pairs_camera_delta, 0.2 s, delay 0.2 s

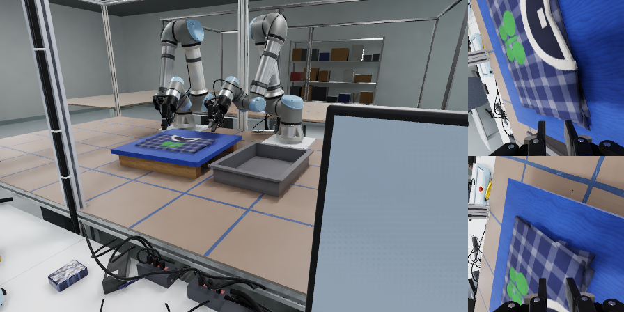R -347 -150 1333, -9 85 -52, 0 52 85, 24. L -102 -134 1248, -29 81 -50, 47 58 66, 23. Camera 411, 0 -95 -31

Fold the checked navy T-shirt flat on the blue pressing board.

R: position x=+4 y=-77 z=-1 rotation rx=+17.9 ry=+2.3 rz=-7.0 grip=+1 | L: position x=+9 y=-76 z=-1 rotation rx=+17.9 ry=+2.2 rz=-7.2 grip=+1
